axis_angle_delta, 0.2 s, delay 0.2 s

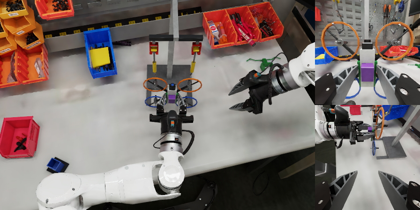R 436 -252 169, 19 58 -79, 96 -30 1, 50. L 520 -62 132, 96 -26 -2, -26 -96 0, 39. Camera 85 87 916, 46 -10 -88, -22 -98 0

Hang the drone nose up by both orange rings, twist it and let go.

right position: 0.0 0.0 0.0; rotation: -0.51 0.53 0.68 0.1; gripper: 5.1
left position: 0.3 -0.1 -1.0; rotation: -0.51 0.75 0.43 0.1; gripper: 0.0
